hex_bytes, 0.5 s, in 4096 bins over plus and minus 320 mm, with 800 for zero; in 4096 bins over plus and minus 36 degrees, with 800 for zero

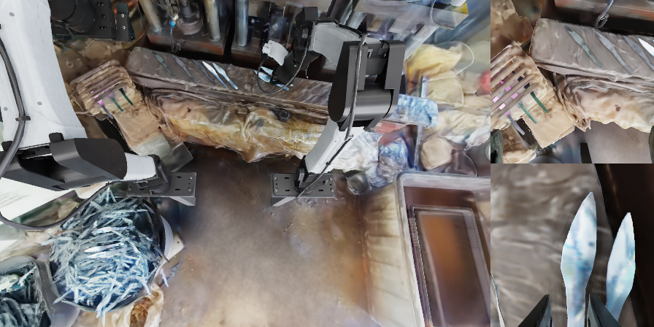R 132 628 496, -39 90 17, 41 1 91, 26. L -282 385 408, -2 87 50, 100 1 1, 98. Camera 1216, 5 96 29, 100 -5 0

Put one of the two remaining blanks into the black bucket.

7D980985C800800800BC4800800800800800800000
